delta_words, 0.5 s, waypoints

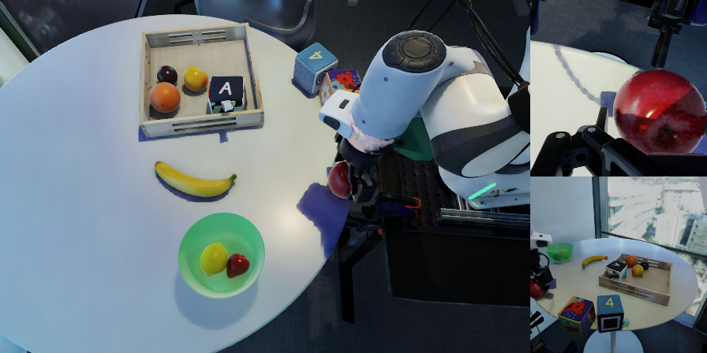R 176 636 317, -1 100 -1, 17 0 -98, 87. Camera 676, 1 89 45, 100 -1 0

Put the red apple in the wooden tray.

R left 2 down 14 near 1 tipright 1 close 33
